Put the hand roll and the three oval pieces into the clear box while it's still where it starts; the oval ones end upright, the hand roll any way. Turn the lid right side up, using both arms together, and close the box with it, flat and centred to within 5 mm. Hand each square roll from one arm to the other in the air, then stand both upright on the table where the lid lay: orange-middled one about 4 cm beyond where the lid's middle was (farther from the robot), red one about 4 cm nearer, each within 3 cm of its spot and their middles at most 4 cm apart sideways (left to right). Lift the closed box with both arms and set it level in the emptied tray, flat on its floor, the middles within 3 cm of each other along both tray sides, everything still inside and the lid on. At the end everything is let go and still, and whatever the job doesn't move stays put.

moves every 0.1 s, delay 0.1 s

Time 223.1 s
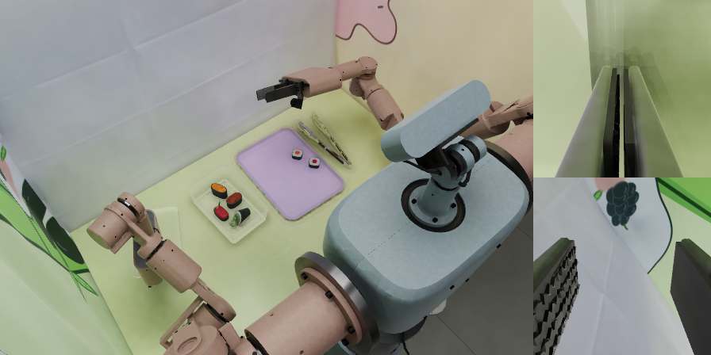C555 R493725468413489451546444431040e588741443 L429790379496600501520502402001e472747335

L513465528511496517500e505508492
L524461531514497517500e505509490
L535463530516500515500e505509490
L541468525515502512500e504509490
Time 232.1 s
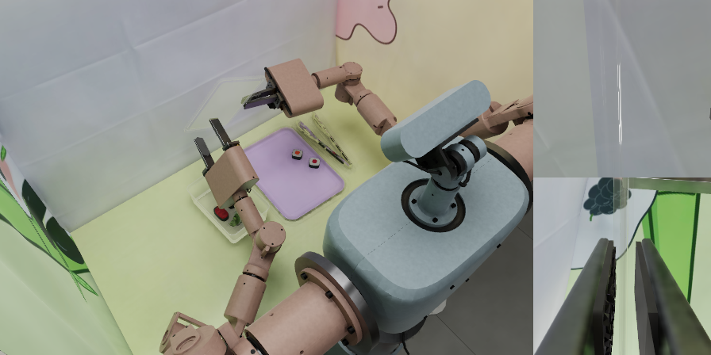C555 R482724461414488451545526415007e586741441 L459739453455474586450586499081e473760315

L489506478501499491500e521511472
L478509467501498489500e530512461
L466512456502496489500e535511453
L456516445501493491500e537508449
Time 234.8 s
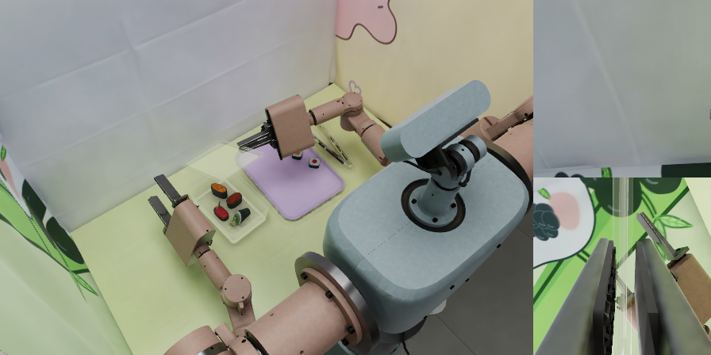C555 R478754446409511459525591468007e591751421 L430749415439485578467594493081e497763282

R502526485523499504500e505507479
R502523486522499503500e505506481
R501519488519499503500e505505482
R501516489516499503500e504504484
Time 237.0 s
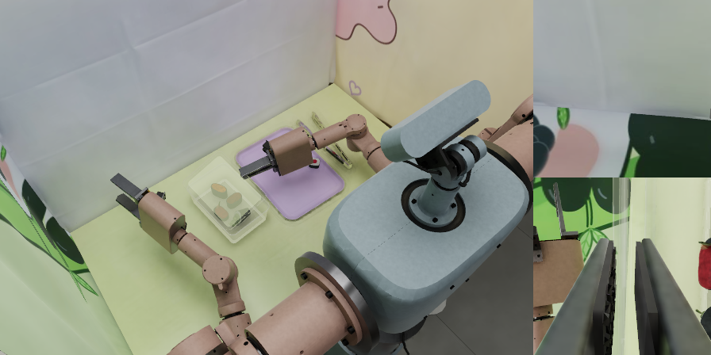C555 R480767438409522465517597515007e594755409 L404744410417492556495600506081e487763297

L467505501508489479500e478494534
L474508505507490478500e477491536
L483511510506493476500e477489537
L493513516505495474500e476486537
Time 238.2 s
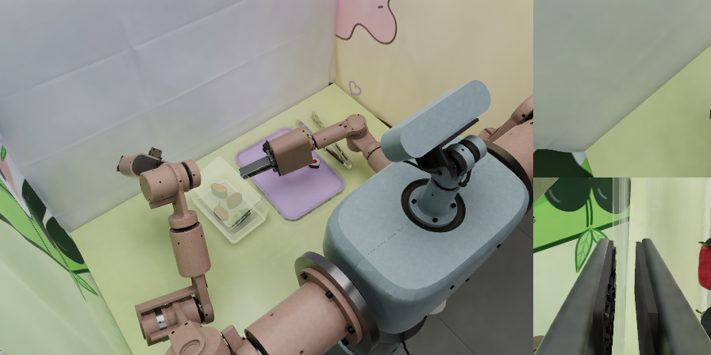C555 R480767438409522465517597515007e594755409 L421751431454573551584554498081e460741339

L565470506494521484500e484467527
L563466498494522487500e486467525
L559466489493522490500e487467523
L553466483493522493500e489467521
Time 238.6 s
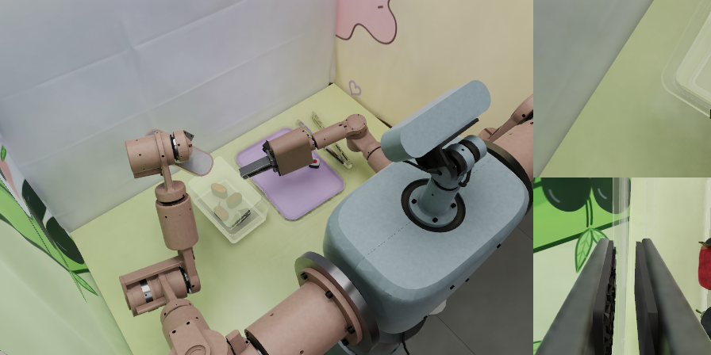C555 R480767438409522465517597515007e594755409 L448740430487584552588534467081e454729349

L546467478493522495500e490468518
L539470475493520497500e492470516
L532473473494519499500e494473513
L525476474495517500500e495476511
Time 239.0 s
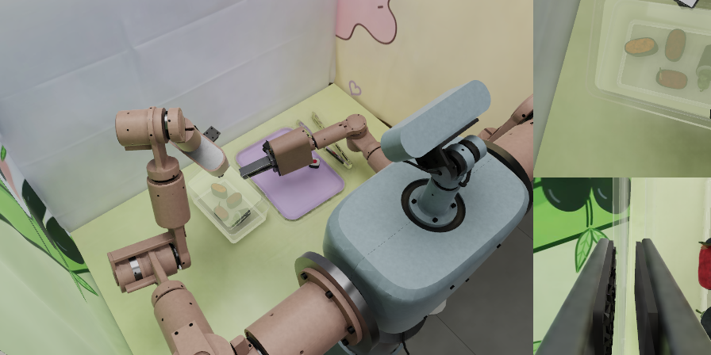C555 R480767438409522465517597515007e594755409 L465728420506590544575525439081e451717356

L519480477495514500500e496480509
L513485480496511501500e497484507
L509489485498508501500e498489504
L505493492499505501500e499494502
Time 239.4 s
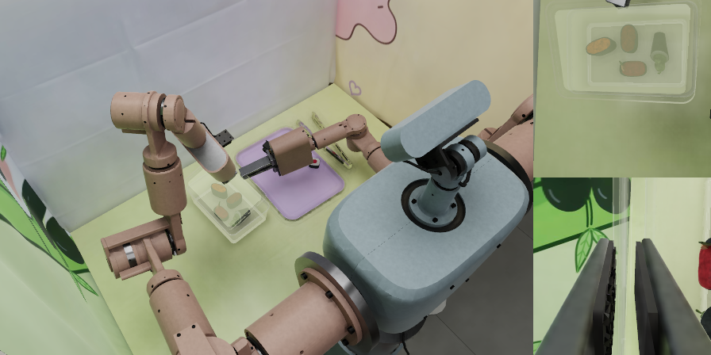C555 R480767438409522465517597515007e594755409 L471722412512592537564521426081e450711359

L502497497e499497501
hold
hold
hold
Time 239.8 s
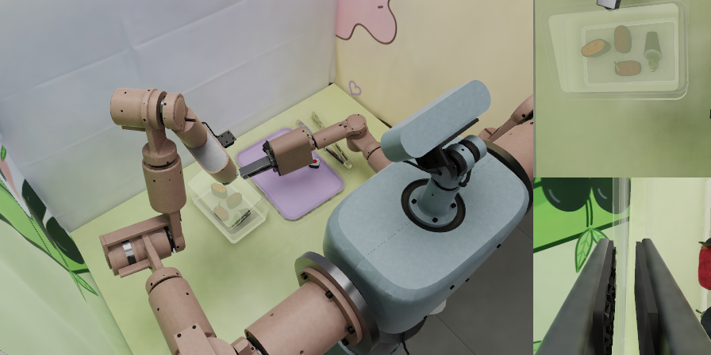C555 R480767438409522465517597515007e594755409 L471720411513592537562522425081e449709359

hold
R501504499e501500501
R503511498499499500500e503501501
R504513498e503501501
R502508499e501501501
R501502500
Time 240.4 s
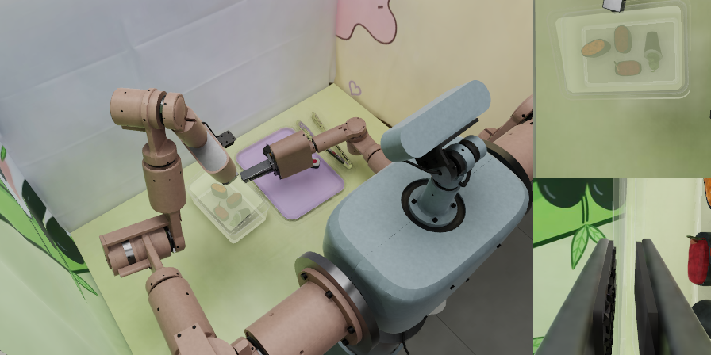C555 R480771437409521464517597515007e595756409 L471720411513592537562522425081e449709359

R500500500
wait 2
R501501500e500500500
R502502500e501501500
R502503500e502501500
R501502500e501500500
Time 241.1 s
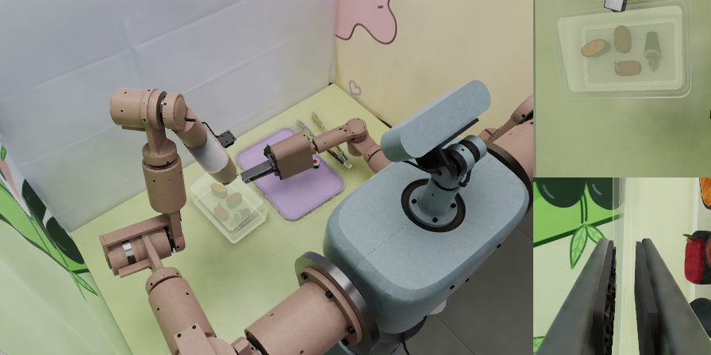C555 R481771437409521464517597515007e595756409 L471720411513592537562522425081e449709359

hold
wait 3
R501499499501500501500e501501498
R503497497503500501500e503502494
R503497497504500500500e504502494
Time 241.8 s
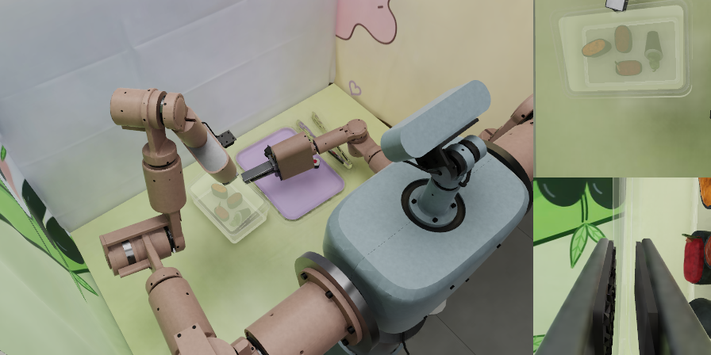C555 R481771437409521464516597517007e596756408 L471720411513592537562522425081e449709359

R502498498e503501496
hold
hold
hold
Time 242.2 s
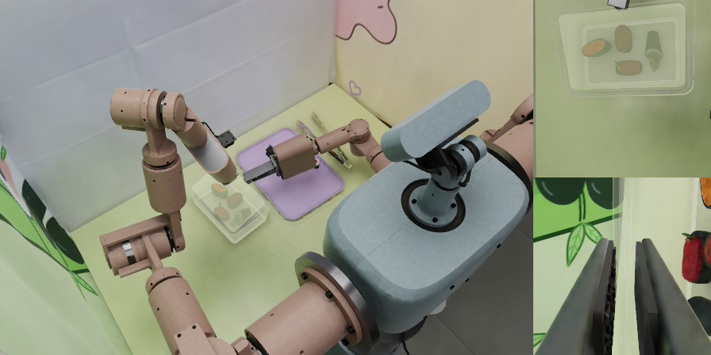C555 R482770436409522465516597519007e596757408 L471720411513592537562522425081e449709359

hold
R499501500498500500500e499500501
R499503501496500500500e498499504
R499503501495499500500e497499505
R499502501497499500500e498499503
hold
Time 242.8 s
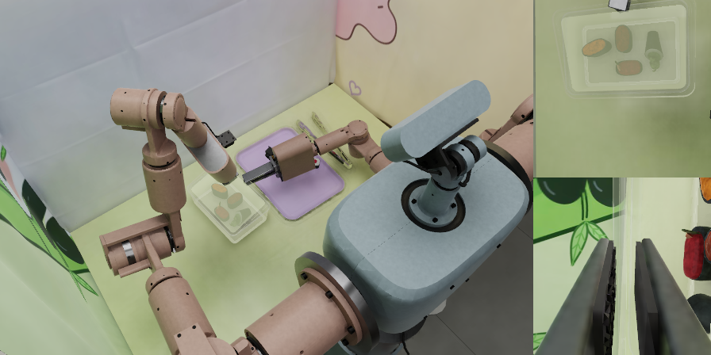C555 R481771436409520463516598515007e596756408 L471720411513592537562522425081e449709359

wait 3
Re500500499
R500500502e500500501
R500500502e500500501
Re500500501
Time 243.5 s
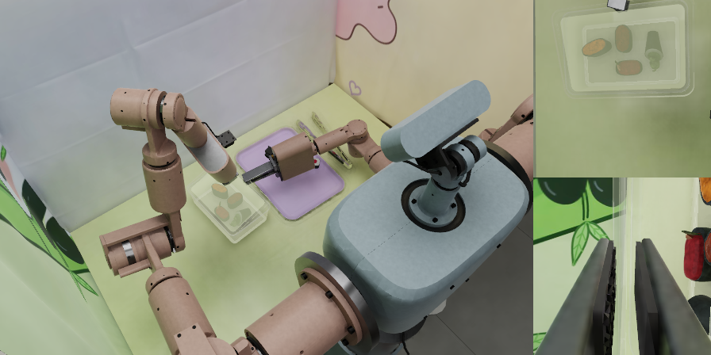C555 R481771437409520463516598515007e596756409 L471720411513592537562522425081e449709359

hold
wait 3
R500501500500500499509
R500502500500500499509
R500502500501500500505
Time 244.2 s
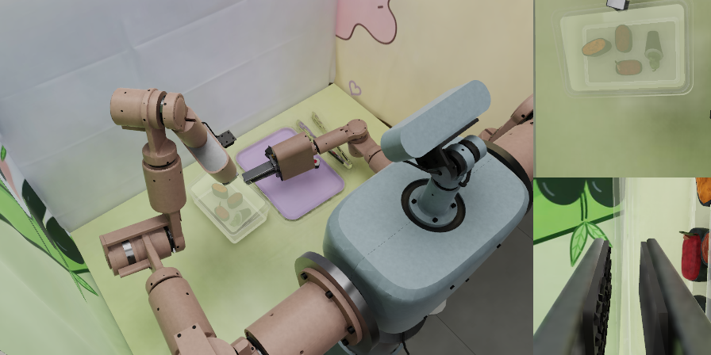C555 R482772437410521463517598515015e596756410 L471720411513592537562522425081e449709359

R501502501e511504506
R502501501e513504508
R503502502
R502500502
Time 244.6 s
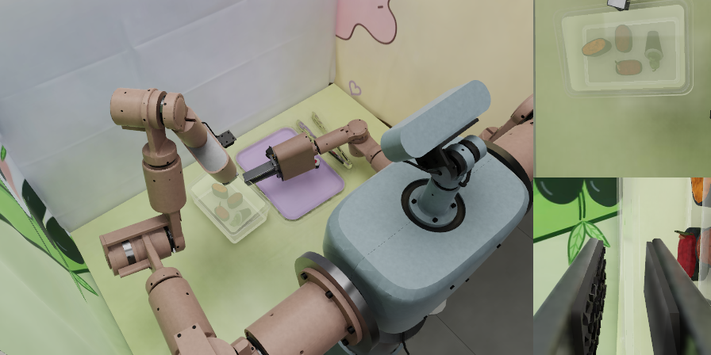C555 R482773437410521463516597516016e599757411 L471720411513592537562522425081e449709359

R502500502
R502500502
R502500502e508502507
R502500501e510503507
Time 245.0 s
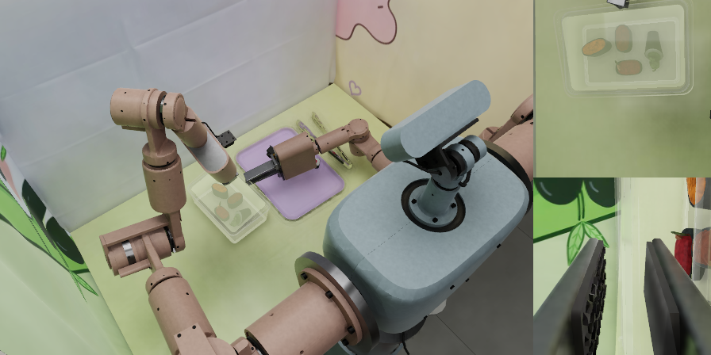C555 R483772438409521463516597515016e600757412 L471720411513592537562522425081e449709359

R502501502
hold
hold
hold
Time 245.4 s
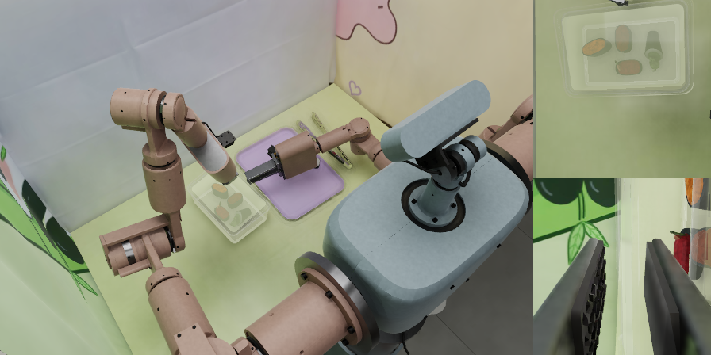C555 R483773438410521463516597516016e601758414 L471720411513592537562522425081e449709359

hold
R505500504e497499499
R514501512e492498497
R516502514e491498497
R508501508e495498499
R502500502
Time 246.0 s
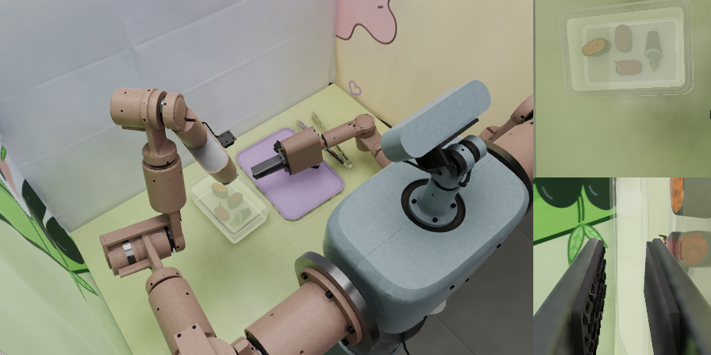C555 R488773443409521463517597515016e599757413 L471720411513592537562522425081e449709359

hold
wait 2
L497512503498499500500e502507497
L491545507492496500500e507525491
L484586505485493501500e513545482
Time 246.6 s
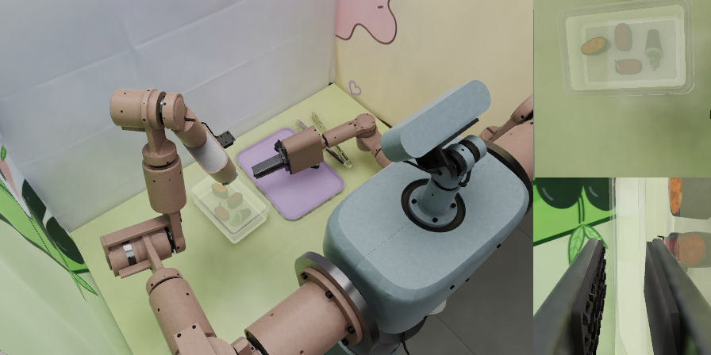C555 R488773443409521463517597515016e599757413 L469727413512594533564519425081e451715357

L480618494479494504500e520557473
L479629477477496507500e524557469
L483615466479498508500e523548470
L491576471485500506500e516530479
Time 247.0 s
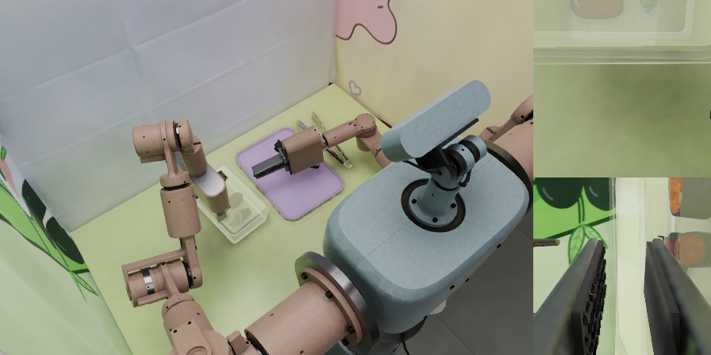C555 R488773443409521463517597515016e599757413 L461775406502600505567502426081e458732348

L497532486493501502500e507512491
L500507496
hold
hold
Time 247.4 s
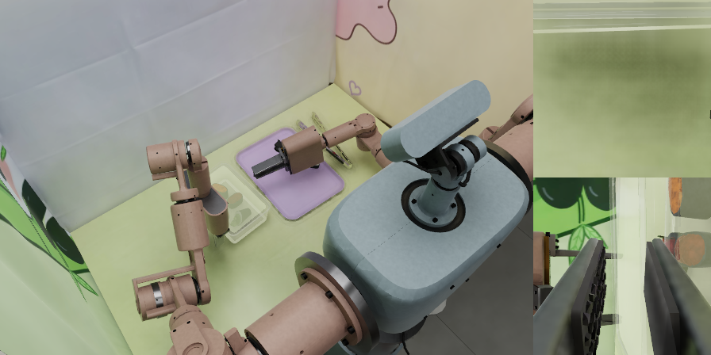C555 R488773443409521463517597515016e599757413 L460783402500600499566499425081e461737345

hold
L500500503
L500500506
L500500507
L500500506
L500500505
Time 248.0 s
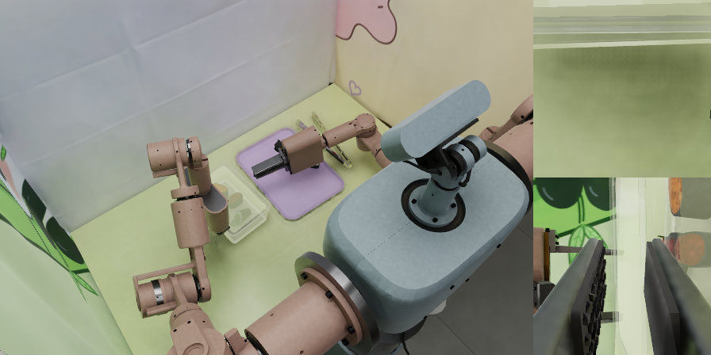C555 R488773443409521463517597515016e599757413 L460783404500600499566499425081e461736346

L500500505
L500500504e493497501
L501500504e492497500
L499500503
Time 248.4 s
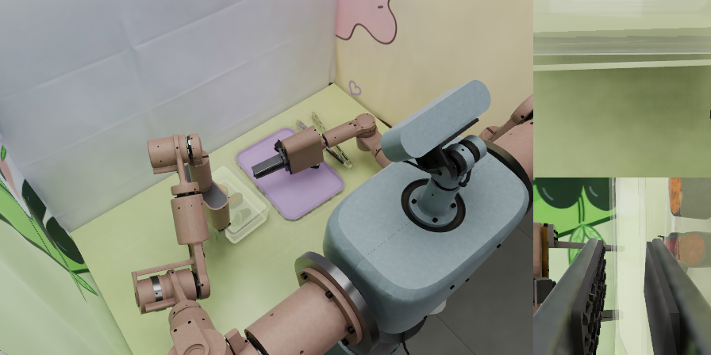C555 R488773443409521463517597515016e599757413 L461783406500600499566499425081e460735347

L499500503
L500500503
L500500502
L500500502
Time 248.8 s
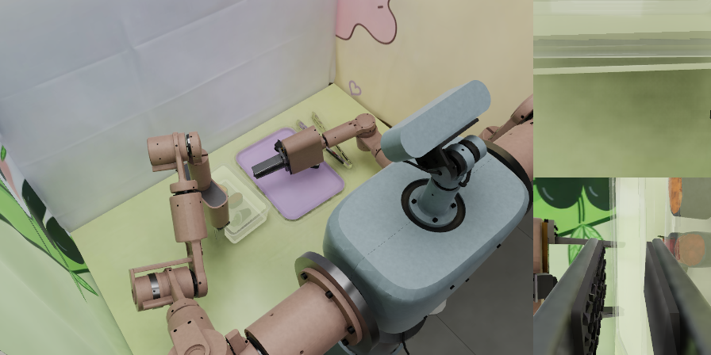C555 R488773443409521463517597515016e599757413 L460783407500600499566499425081e459734347

L500500503
L501500503
L501500503e494498500
L500500502e493498500
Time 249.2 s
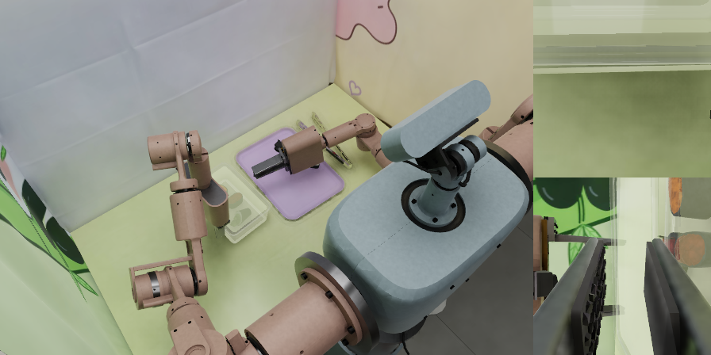C555 R488773443409521463517597515016e599757413 L461783408500600499566499425081e459733348

L499500502
L499500503
L500500503
hold
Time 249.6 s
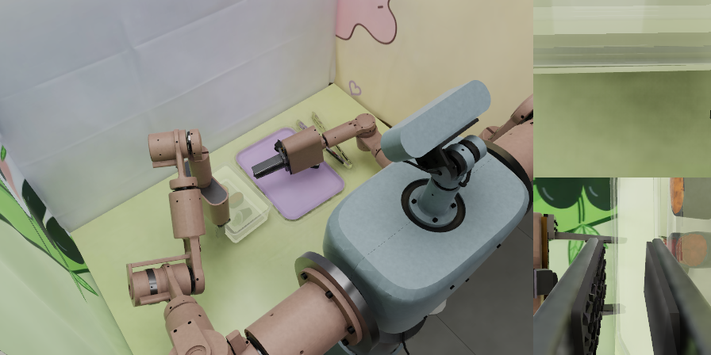C555 R488773443409521463517597515016e599757413 L460783409500600499566499425081e458732348

hold
hold
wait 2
L499497495500504500474
L498494490500508500474
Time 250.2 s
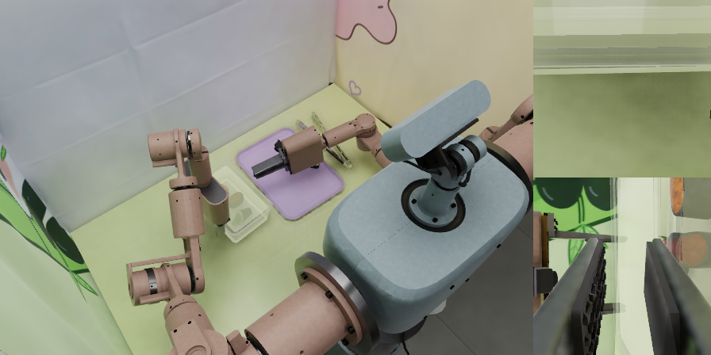C555 R488773443409521463517597515016e599757413 L461782409500600499564499424067e457732348

L498492488500510500489
L498493489500509500500
L499493489500509500500
L501493488500511500500
